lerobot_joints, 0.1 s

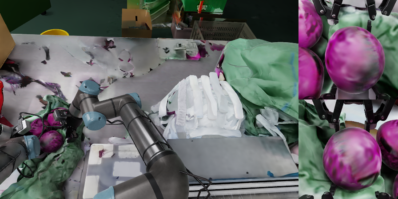R joints 120 -34 53 -105 -58 83, 564 389 46, -30 43 -85, 81 58 1, 52. L joints 111 -69 116 -143 -113 -106, 501 475 46, 24 -33 -91, -81 -58 0, 51. Camera 149 21 902, 64 1 -77, 11 -99 8
{"right_j1.pos": 120.0, "right_j2.pos": -34.2, "right_j3.pos": 52.9, "right_j4.pos": -105.3, "right_j5.pos": -58.4, "right_j6.pos": 83.3, "right_grip.pos": 60, "left_j1.pos": 111.3, "left_j2.pos": -69.1, "left_j3.pos": 115.6, "left_j4.pos": -142.9, "left_j5.pos": -113.3, "left_j6.pos": -105.7, "left_grip.pos": 59}

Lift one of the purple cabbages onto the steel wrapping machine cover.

{"right_j1.pos": 120.3, "right_j2.pos": -34.0, "right_j3.pos": 52.9, "right_j4.pos": -105.2, "right_j5.pos": -58.5, "right_j6.pos": 83.4, "right_grip.pos": 59, "left_j1.pos": 110.9, "left_j2.pos": -69.2, "left_j3.pos": 115.5, "left_j4.pos": -142.8, "left_j5.pos": -113.3, "left_j6.pos": -106.1, "left_grip.pos": 59}
